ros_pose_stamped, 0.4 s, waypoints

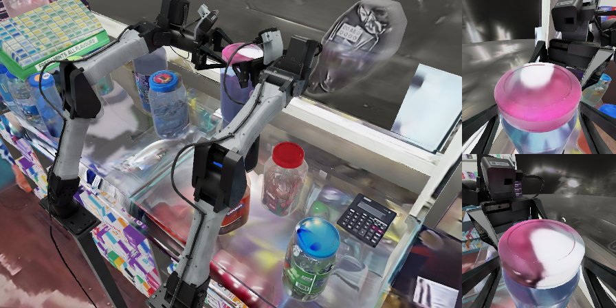R 493 -63 403, 32 93 -17, 94 -33 -2, 98. L 492 15 398, 32 -93 -18, -94 -33 3, 98. Camera -188 -531 852, 57 45 -69, 62 -78 0
right_pose: {position: {x: 0.4928, y: -0.0632, z: 0.4028}, orientation: {x: -0.625, y: -0.439, z: -0.523, w: 0.379}}
right_gripper: {position: 0.0977}
left_pose: {position: {x: 0.4924, y: 0.0147, z: 0.3983}, orientation: {x: 0.631, y: -0.437, z: 0.516, w: 0.380}}
left_gripper: {position: 0.0977}

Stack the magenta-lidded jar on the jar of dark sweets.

right_pose: {position: {x: 0.4722, y: -0.0437, z: 0.4082}, orientation: {x: -0.596, y: -0.464, z: -0.510, w: 0.411}}
right_gripper: {position: 0.0932}
left_pose: {position: {x: 0.4728, y: -0.0080, z: 0.4030}, orientation: {x: 0.604, y: -0.462, z: 0.504, w: 0.410}}
left_gripper: {position: 0.0934}
